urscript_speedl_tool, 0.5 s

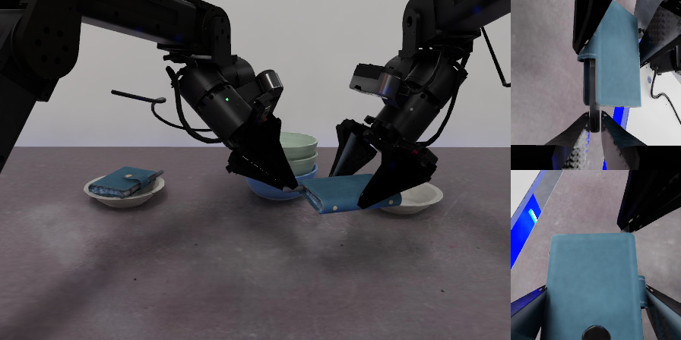R 115 231 615, -62 75 -23, -30 5 95, 78. L 39 224 624, 65 63 -42, 23 -69 -69, 9. Camera 353, 0 32 95, 100 0 0

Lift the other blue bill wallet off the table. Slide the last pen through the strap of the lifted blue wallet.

speedl(in_tool([0.000, 0.000, 0.000, 0.00, 0.00, 0.00]), a=5) # right
rq_move(62) # right
speedl(in_tool([-0.015, 0.000, -0.014, -0.01, 0.02, -0.01]), a=5) # left
rq_move(193) # left
